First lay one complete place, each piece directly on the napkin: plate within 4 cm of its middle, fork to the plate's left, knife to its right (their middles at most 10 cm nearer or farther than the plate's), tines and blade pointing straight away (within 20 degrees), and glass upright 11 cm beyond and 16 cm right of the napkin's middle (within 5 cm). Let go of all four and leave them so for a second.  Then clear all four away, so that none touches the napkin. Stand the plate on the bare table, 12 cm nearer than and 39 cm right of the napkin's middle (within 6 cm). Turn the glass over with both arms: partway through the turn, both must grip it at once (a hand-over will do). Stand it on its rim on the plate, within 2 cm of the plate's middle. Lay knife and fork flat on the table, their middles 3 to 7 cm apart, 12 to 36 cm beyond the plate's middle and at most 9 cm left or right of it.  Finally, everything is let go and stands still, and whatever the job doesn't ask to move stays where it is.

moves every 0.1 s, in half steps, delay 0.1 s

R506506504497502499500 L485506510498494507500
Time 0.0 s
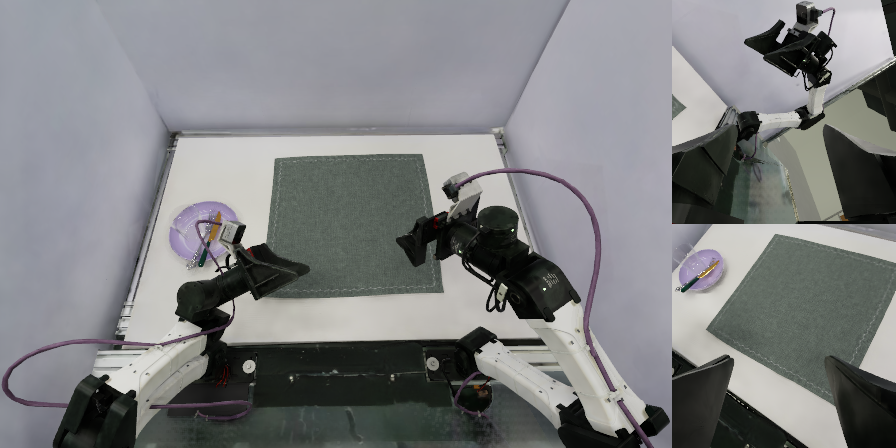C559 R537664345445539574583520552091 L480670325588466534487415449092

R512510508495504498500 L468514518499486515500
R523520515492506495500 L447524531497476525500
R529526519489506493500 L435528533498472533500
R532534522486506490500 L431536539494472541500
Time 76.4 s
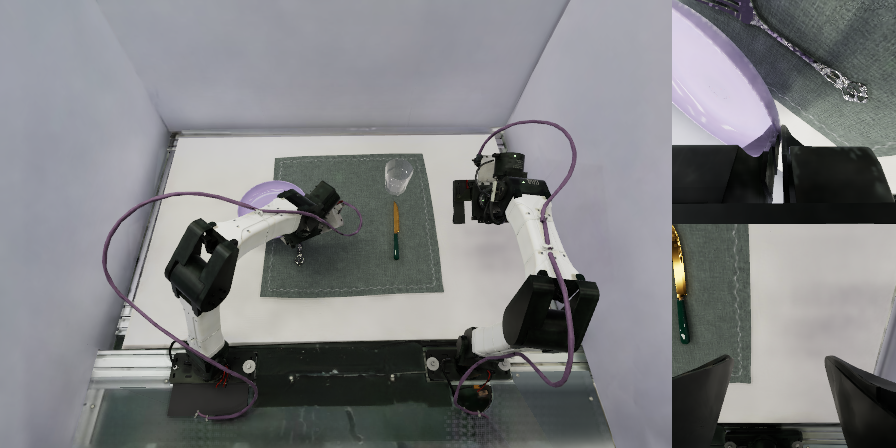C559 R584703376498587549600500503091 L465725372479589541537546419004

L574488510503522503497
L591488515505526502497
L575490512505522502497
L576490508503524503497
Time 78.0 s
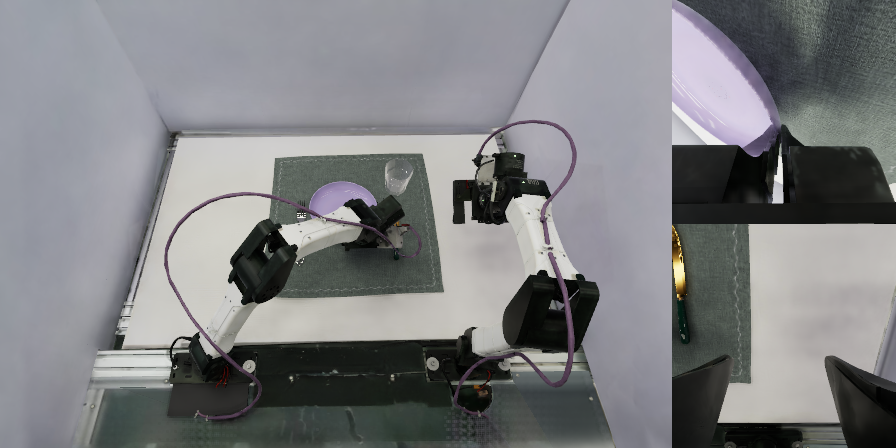C559 R584703376498587549600500503091 L503732375493590544503544410004

L527518509509504495497
L524518506507504495497
L519520504506504498497
L518522502506504498497
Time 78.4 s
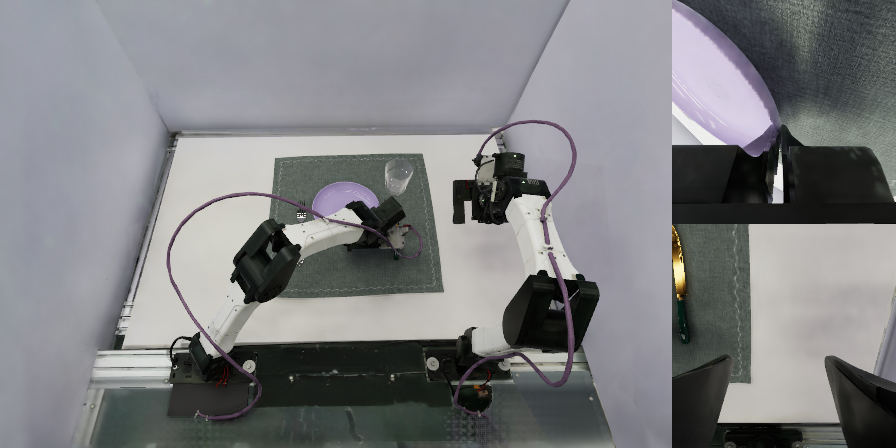C559 R584703376498587549600500503091 L504734377495589545504545411004

L515526501
L515526499
L515520501
L517514500
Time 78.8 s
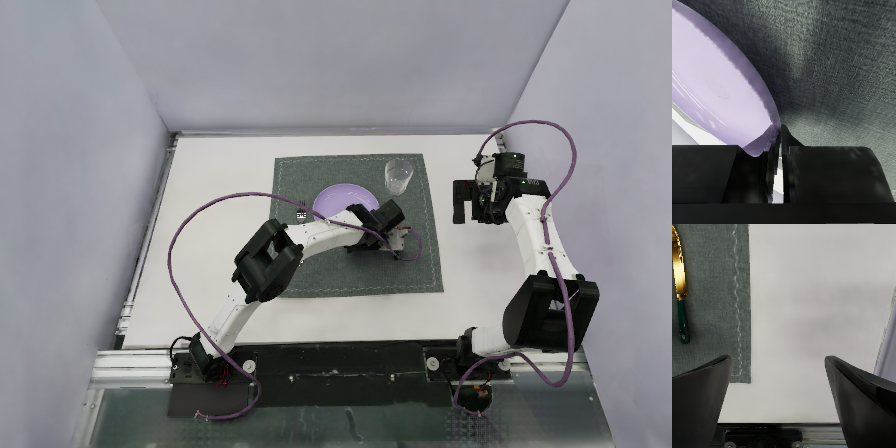C559 R584703376498587549600500503091 L504737377495589546504546411004

L515512499
L512510498
L511510496
L511510496
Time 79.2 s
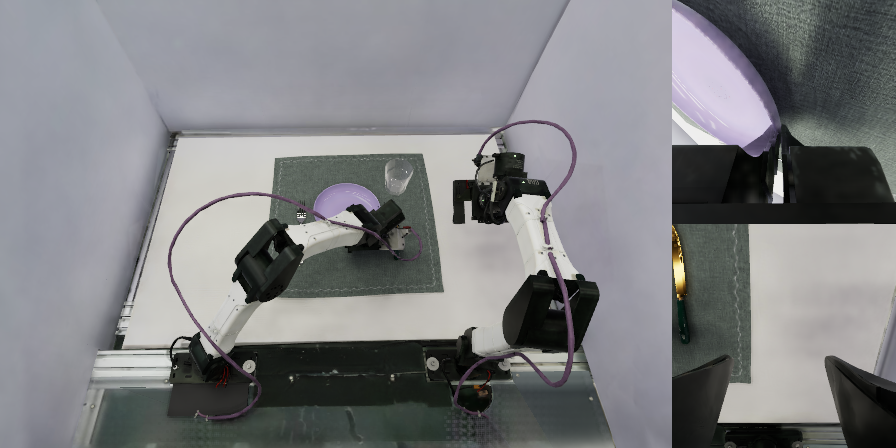C559 R584703376498587549600500503091 L505737377496589546504546412004

L509510496
L506508498
L502506499
L497504499
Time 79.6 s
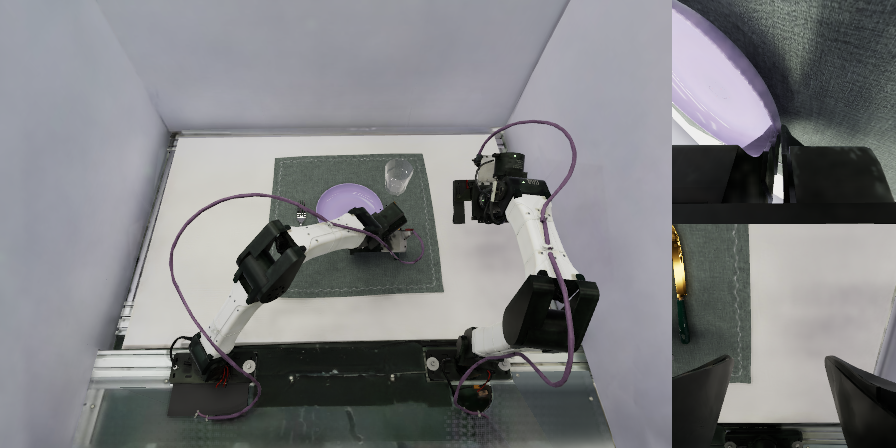C559 R584703376498587549600500503091 L507738377497588548503548412004

L497502499
L497502497
L497502497
L497502497
L497502497
L497502497
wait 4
R500500500500500500460 L497500499498500501522
R500500500500500500460 L497500499498500501522
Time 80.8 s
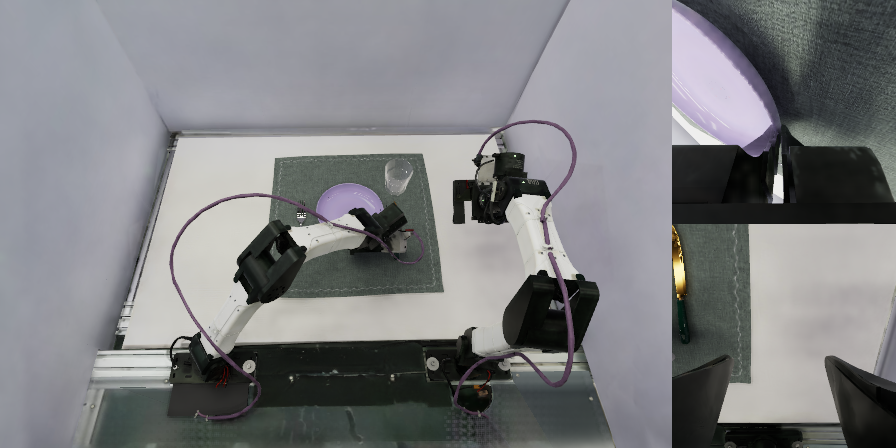C559 R584703376498587549600500503080 L506738377497588548502548412006

R500500500501500502460 L497500499498500501519
R500500500500500500474
R500500500500500500479 L501496504
R500500500500500500491 L501496504
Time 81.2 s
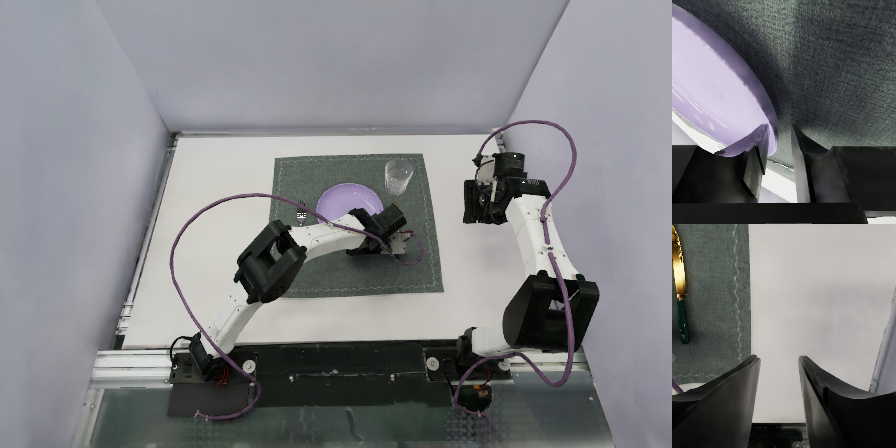C559 R584703376498587549600500503028 L506739376496588547502547412025

L501496504
L501496504
L501496504
L502470499
L504446494
L500418489503498497500
L501390487505496492500
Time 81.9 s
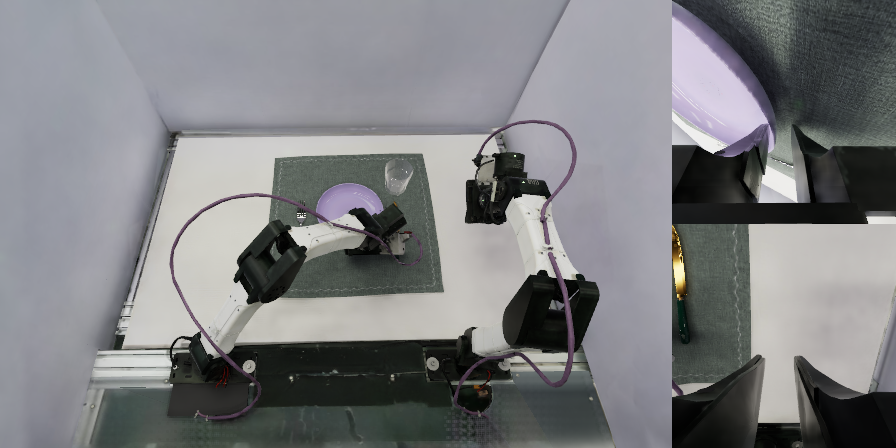C559 R584703376498587549600500503028 L505737375494589545501545411025

L502400489505496492500
L480400482509490478500
L459408477513484465500
L454426475512482463500
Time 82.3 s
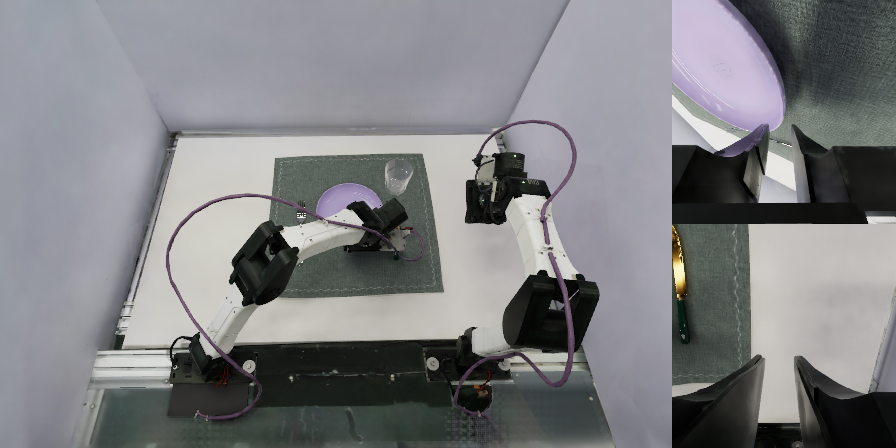C559 R584703376498587549600500503028 L501729372495589545502545411025

L452434480515478454500
L455446494518474446500
L460464496515476454500
R477512500 L458460497516476451500
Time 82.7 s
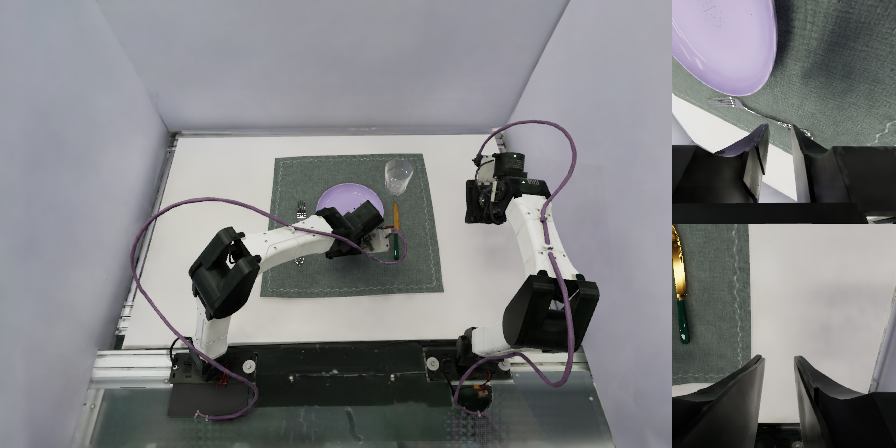C559 R584703376498587549600500503028 L489724365502589546516546412025

R451524501498502501500 L463454499519476444500
R449526502 L466462496516478451500
R436534501498506501500 L468456499516478451500
R436538505500510500500 L481454505518480451500
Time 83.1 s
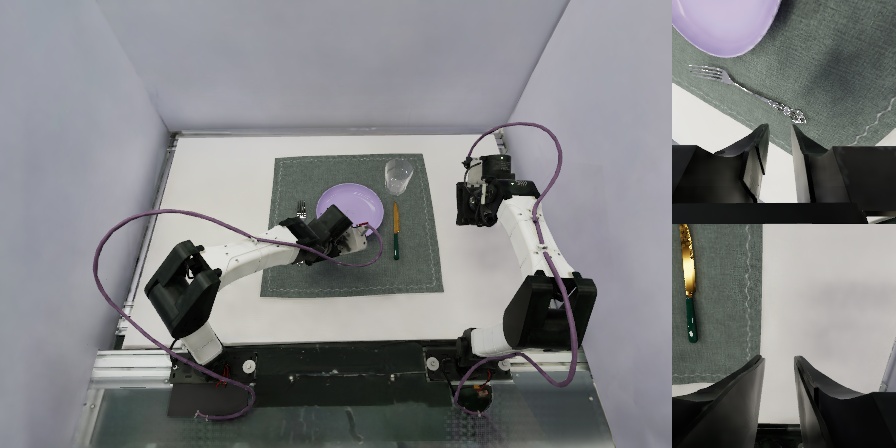C559 R577706375497588548600501505028 L480721363512585551531546417025

R425546505500512500500 L469466497516480451500
R438538506500510500500 L476468498513482461500
R442540509500512500500 L479462501515482460500
R442542509500514500500 L479462501516484458500
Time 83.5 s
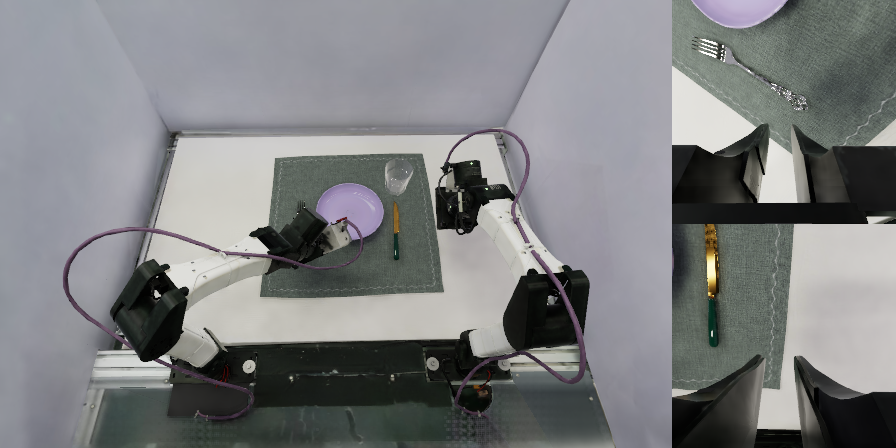C559 R566711375498588547600501504028 L473719361519581555544544421025

R430550507500514500500 L464468494513482456500
R440542506500510500500 L472466500513484461500
R443542507500512500500 L477460502515484460500
R442542509501514497500 L477464500515484460500
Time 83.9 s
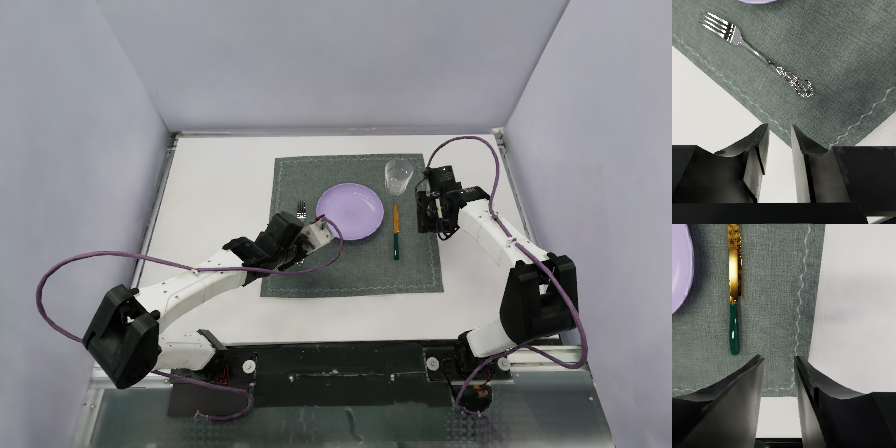C559 R556716375498589546600501502028 L466717358525576560555540426025

R428548508499514498500 L462470491514482458500
R438540504499510498500 L475468497514486463500
R446534505502512499500 L468464495514486458500
R451526512504514499500 L459464492515484454500
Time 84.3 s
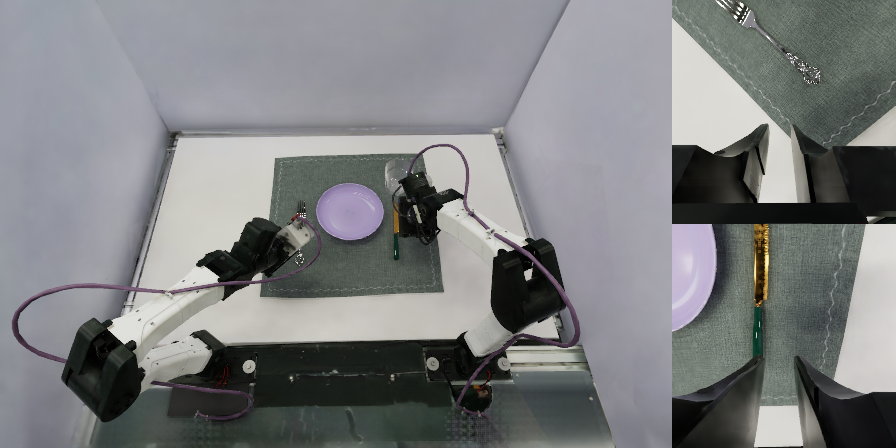C559 R545723375500590544600500500028 L458716355529571564565534432025

R457522512504512499500 L460472491512484457500
R470514511504508499500 L456464487515484454500
R486500514506508500500 L460466485515486454500
R494488519509506501500 L462478484510488460500
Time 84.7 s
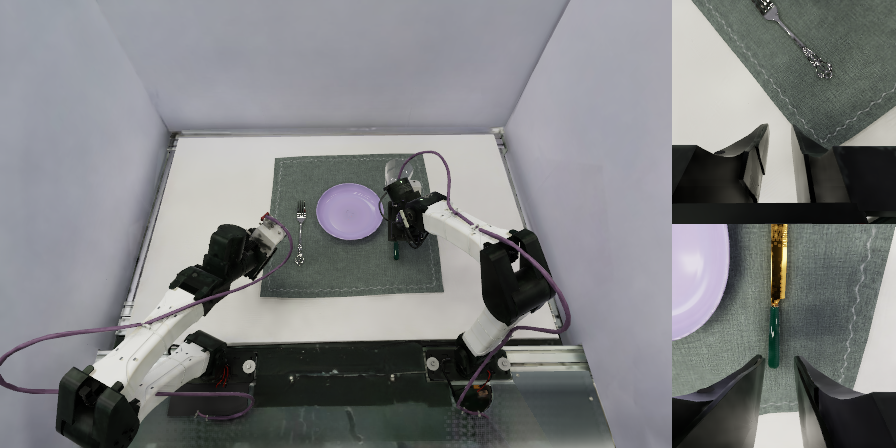C559 R541727374502590543600499497028 L448713353533562571578524443025

R496488517509504501500 L466476483511490462500
R495490515506504500500 L478480481508498465500
R497490514506504500500 L478486481504498466500
R496490512506502500500 L482486481504500471500
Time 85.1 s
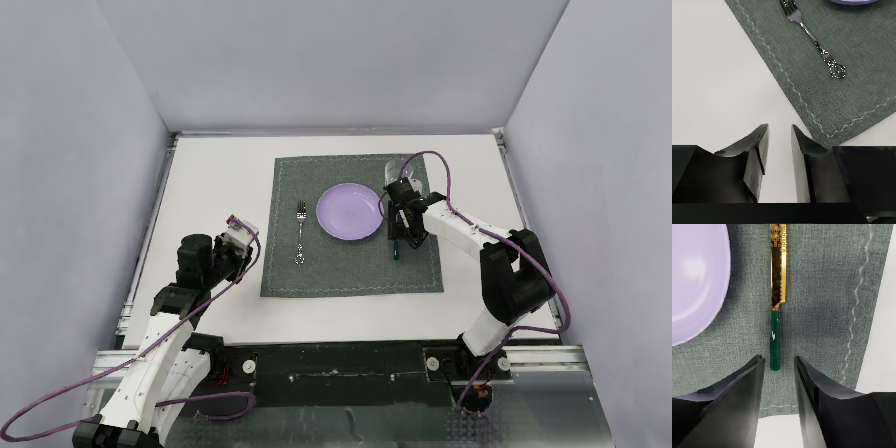C559 R541727375502590544600500495028 L438710351533553578587515453025

R497494508 L496486484504504477500
R497498503 L503490486505506479500
L502492489504506483500
L498492490507504485500
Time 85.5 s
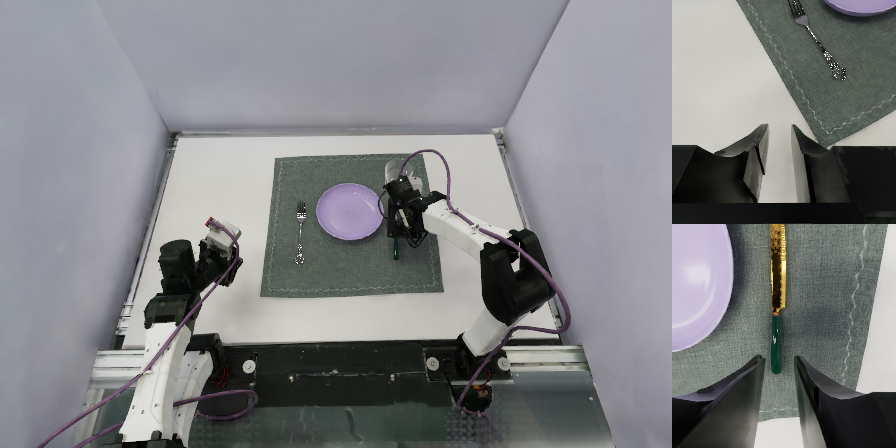C559 R541726376503589546600500494028 L435709349536549579589506456025

L497490493505504485500
L497490493508506486500
L497490493506506487500
L502490495507506491500
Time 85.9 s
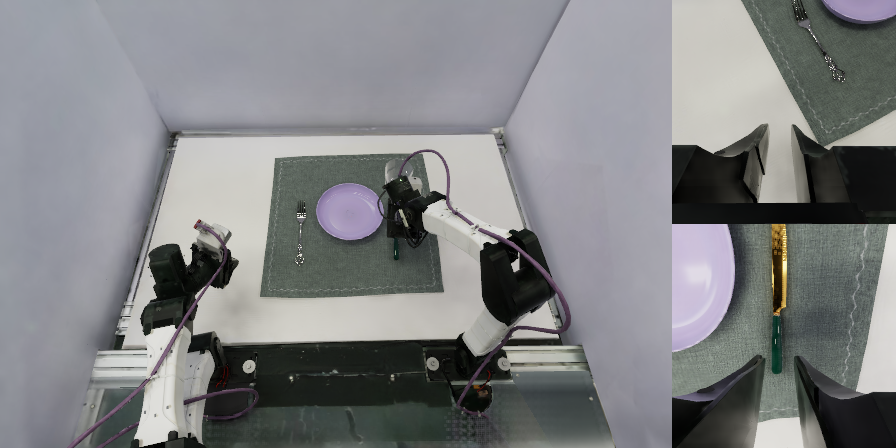C559 R541726376503589546600500495028 L433708348536546581591502458025

L509492495506508493500
L514494497507510497500
L510494498506508498500
L508494499506506498500
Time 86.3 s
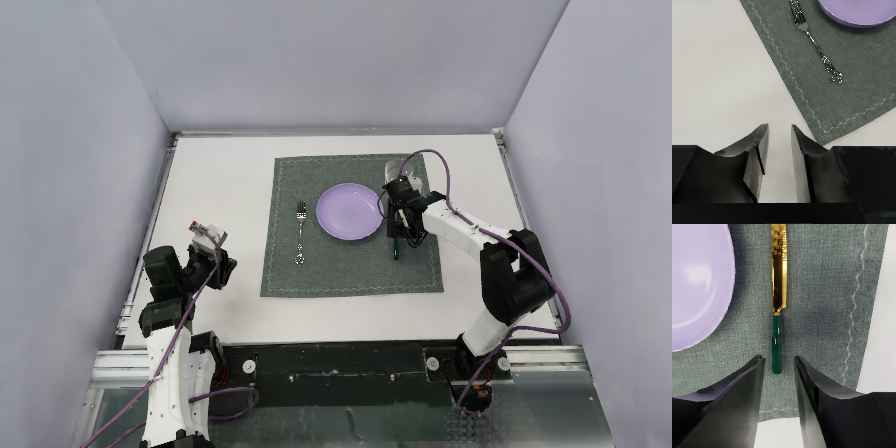C559 R541726376503589546600500495028 L433708348538545581590500457025

L506494500506504498500
L504494500506504498500
L503496503
L501494504
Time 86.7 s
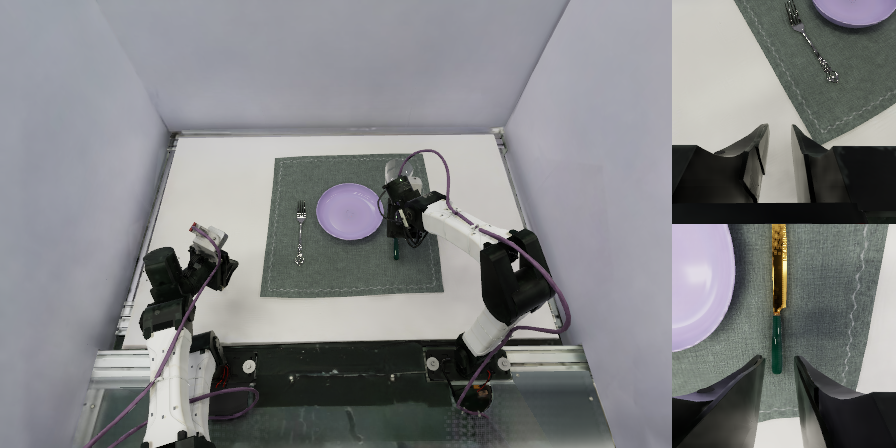C559 R541726376503589546600500495028 L434708347540544580589500455025

L500496504
L500494504
L498496505
L497498503
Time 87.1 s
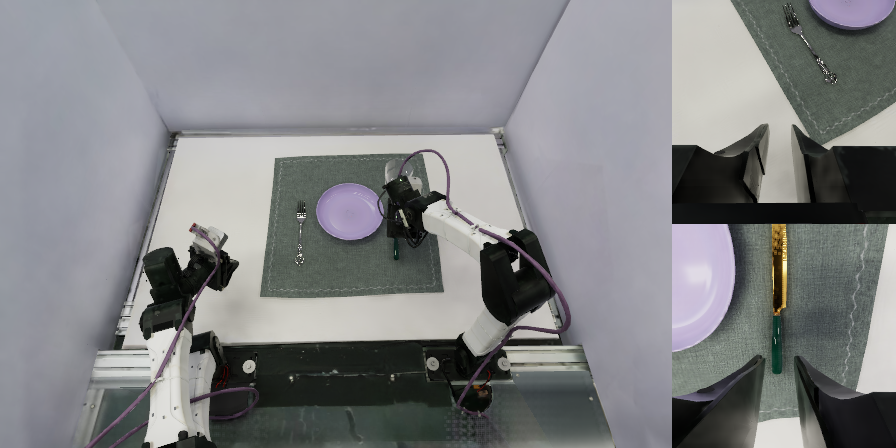C559 R541726376503589546600500495028 L434707347541543580589500455025

hold
hold
hold
hold
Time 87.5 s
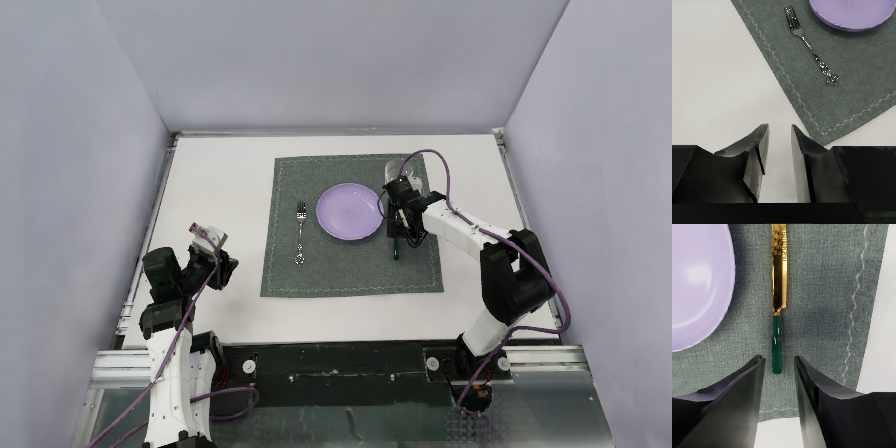C559 R541726376503589546600500495028 L434707348541542581589501455025

R500506500498500501508
R500512500498500501508
R500516500500500500506
R502522499
R502526495
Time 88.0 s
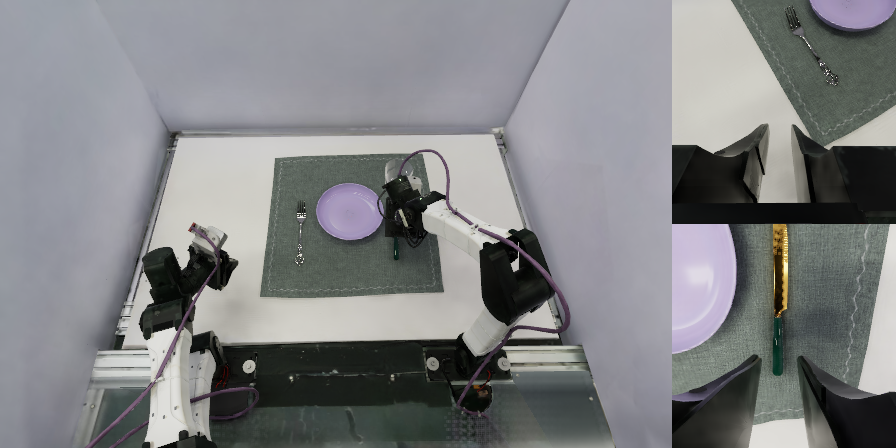C559 R540726378502588547600501495035 L434707348541543581589501455025

R505530492
R508538486492500497500
R511542483492498497500
R510542481492498497500
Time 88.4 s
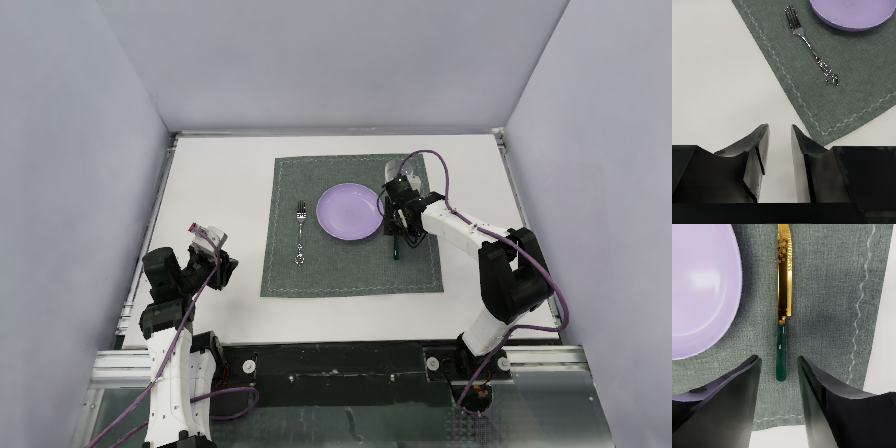C559 R539727379501587549600501495035 L434707348541543581589501455025

R512542481492498497500
R511540483492498497500
R509540484492498497500
R511542483492498497500
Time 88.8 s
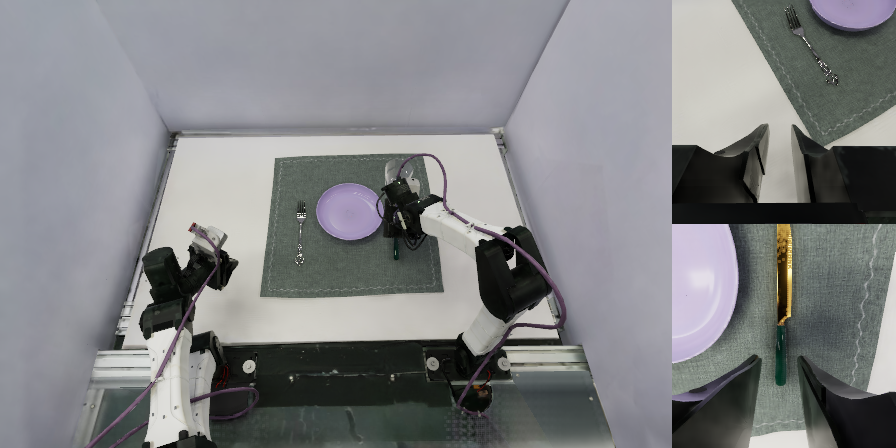C559 R539729379502588548600501495035 L434707348541543581589501455025

R510542481492498497500
R512540481492498497500
R513540482494498496500
R511542483495498498500
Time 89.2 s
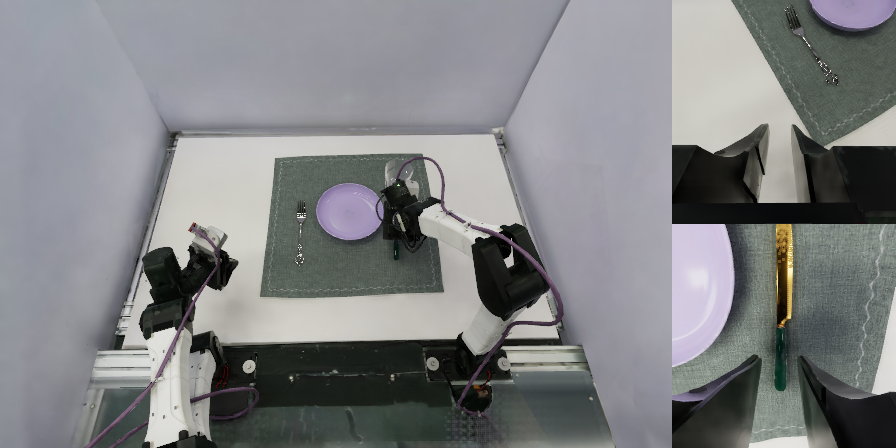C559 R540732378502588548600501495035 L434707348541543581589501455025

R511540483494498496500
R511542483492498497500
R511540483492498497500
R513542482492498497500
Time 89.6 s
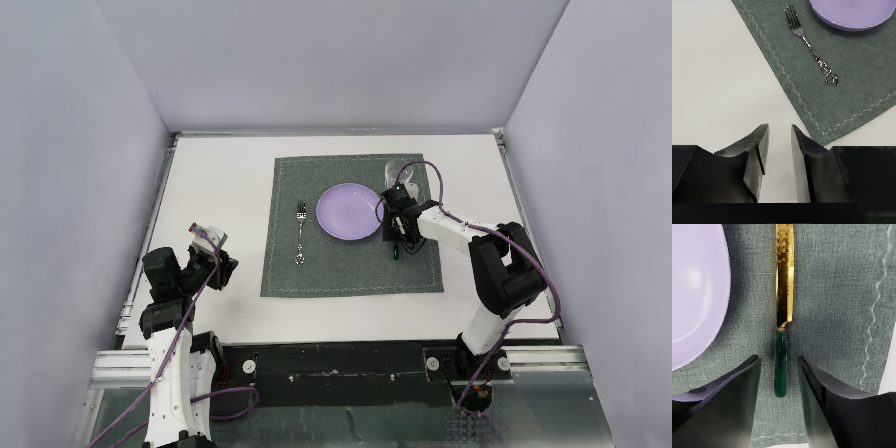C559 R539735379501588548600501495035 L434707348541543581589501455025

R512542481492498497500
R512542481492498497500
R512540481495498498500
R512540481495498498500
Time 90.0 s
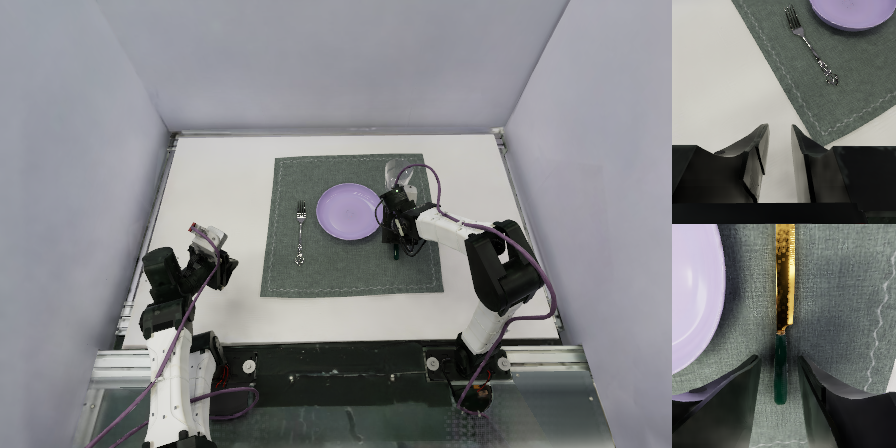C559 R539737378502588548600501495035 L434707348541543581589501455025

R512540481494498496500
R511534483492498497500
R511532483492498497500
R500500500500500500500
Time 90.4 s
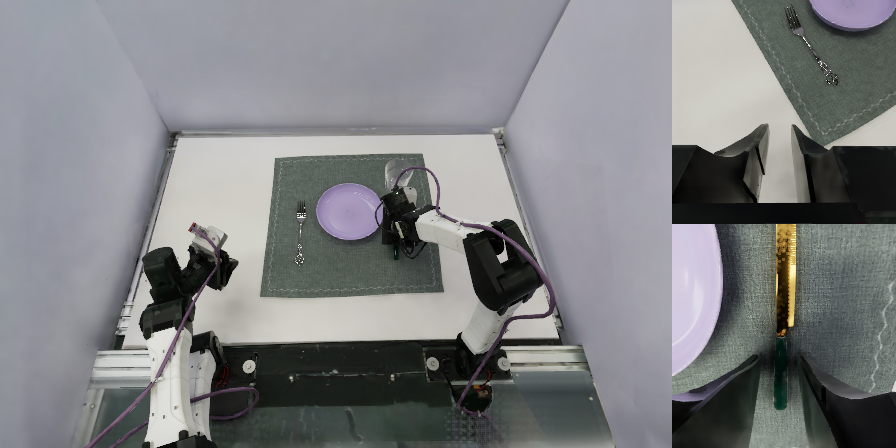C559 R539738379501587549600502495035 L434707348541543581589501455025

hold
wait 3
R502502499500500500464
R502502499500500500464
R499502498500500500477
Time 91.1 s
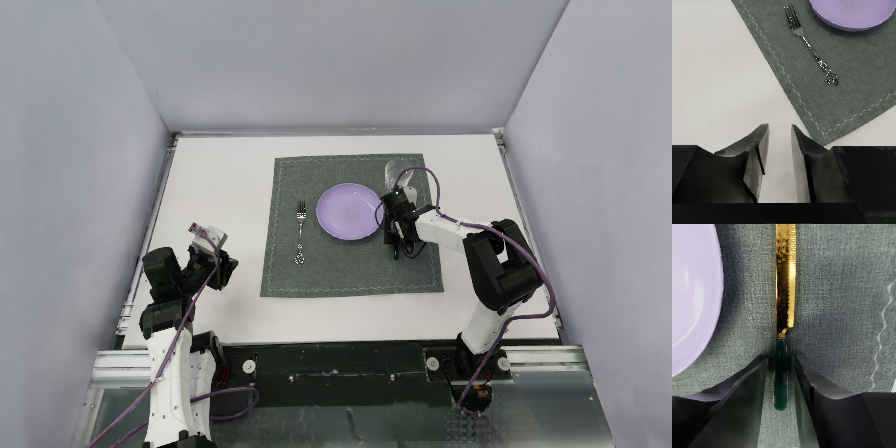C559 R539738379501587549600501495011 L434707348541543581589501455025

R501502497498500501490
R501502497498500501489
R499502498500500500489
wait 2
R502474495
R503446492
R526420484
R547394478500498500490
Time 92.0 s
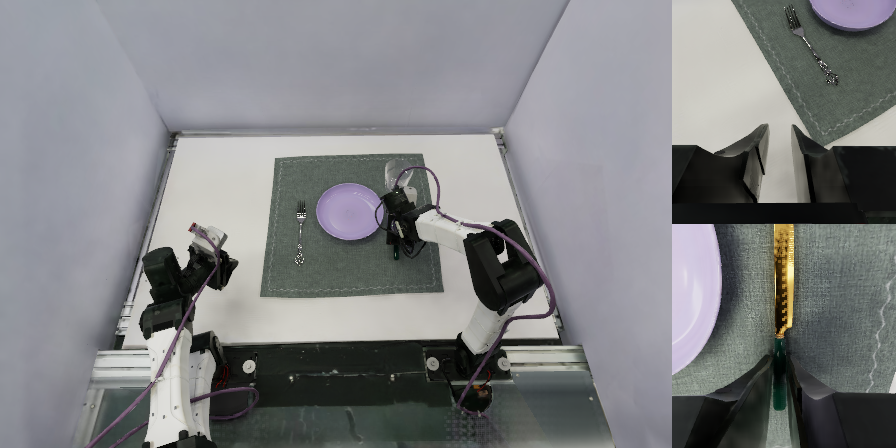C559 R540736378502588548600501495011 L434707348541543581589501455025

R573410477
R594440477
R603474474494496496490
R578500468490492495490
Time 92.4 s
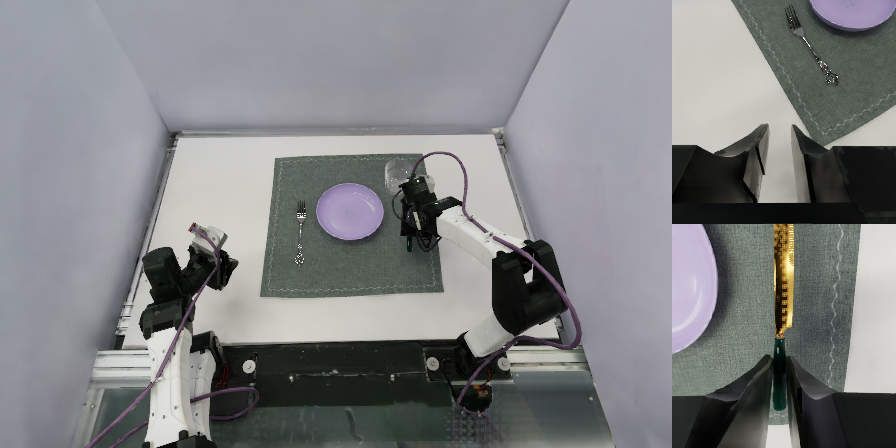C559 R551723378501585553600503493011 L434707348541543581589501455025

R571508479488490496490
R569504502490488497490
R579502517493488498490
R567500518495490498490
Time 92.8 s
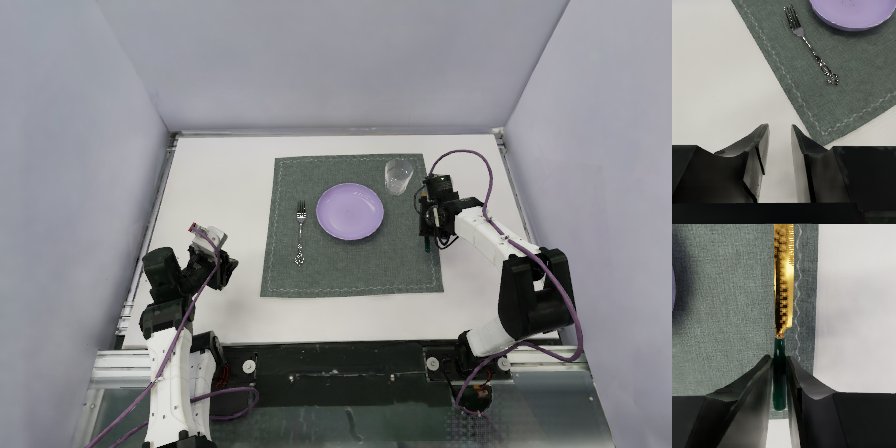C559 R563724378501587549600502494011 L434707348541543581589500455025

R557498532495488498490
R549496546497488499490
R557494560497488499490
R552496547497492499490
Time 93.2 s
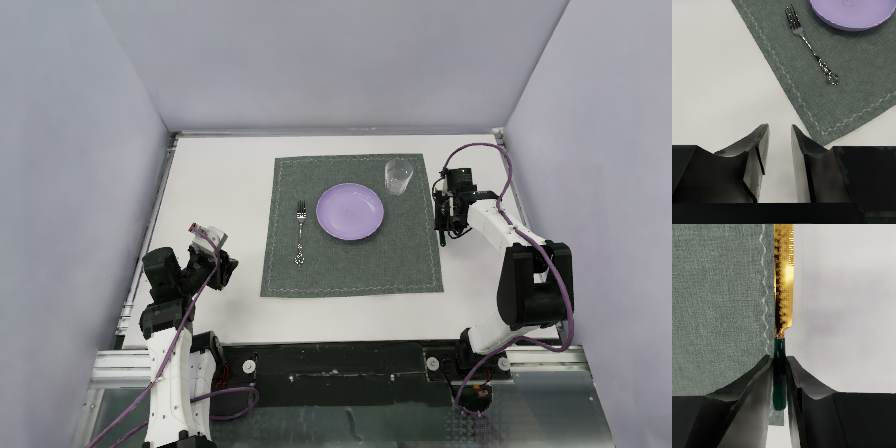C559 R572724385502588548600501496011 L434707348541543581589500455025

R550496547497492499490
R548496548496490501490
R557496560496490501490
R551498545496492501490
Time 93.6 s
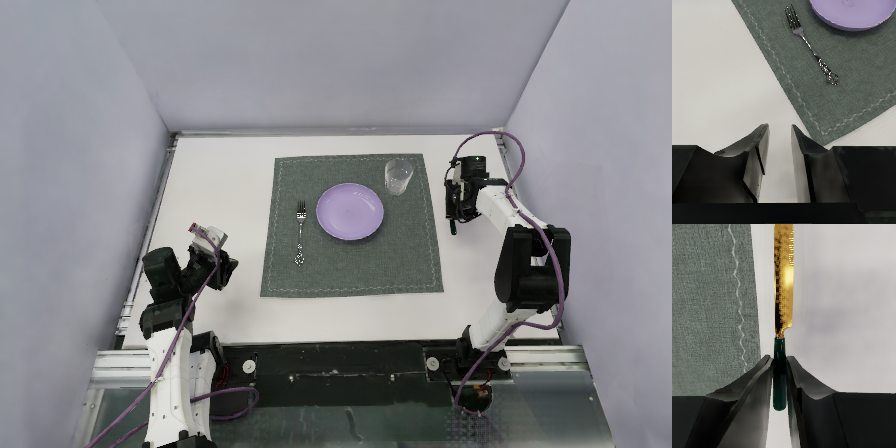C559 R580724394501587548600500497011 L434707348541543581589500455025

R549500544496492501490
R546498542494490502490
R554496557494492502490
R549498544496494501490
